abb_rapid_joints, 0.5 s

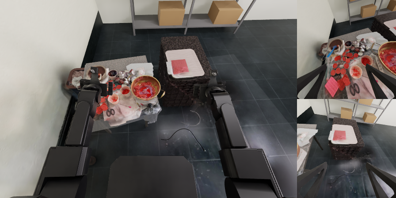R joints -5 10 0 -86 -1 1 34, 603 -280 210, 83 -9 -54, -1 -99 15, 99. L joints 6 -10 -1 86 -1 0 -35, 612 277 222, 84 10 -53, 0 -98 -18, 99. Torso joints 80. Base. Camera 219 24 730, 50 0 -87, 0 -100 0
T_ROB_R: MoveAbsJ [-5.1,9.6,-0.4,-85.8,-1.0,0.9,34.3], vmax, fine, tool0;
T_ROB_R: g_MoveTo 99.1;
T_ROB_L: MoveAbsJ [6.3,-9.7,-0.6,86.5,-0.5,-0.4,-35.3], vmax, fine, tool0;
T_ROB_L: g_MoveTo 99.4;
Set_torso [80.0];
Set_base [0.0,0.0,0.0];

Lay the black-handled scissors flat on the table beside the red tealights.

Set_base [24.5,-6.6,-0.7];
